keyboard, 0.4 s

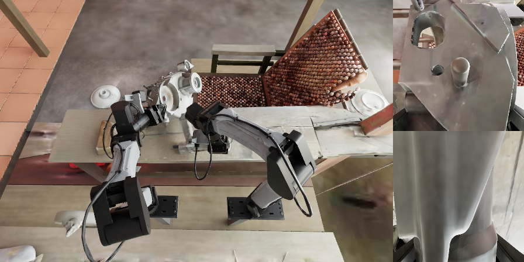R 109 724 334, 31 94 13, 10 -17 98, 53. L -147 672 467, 41 38 83, 84 -52 -17, 70. Camera 845, 1 88 48, 100 -1 0

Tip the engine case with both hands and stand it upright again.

R> d14 f25 w1 k1 q1 j9 x40 L> d25 r11 w2 k1 j9 x41
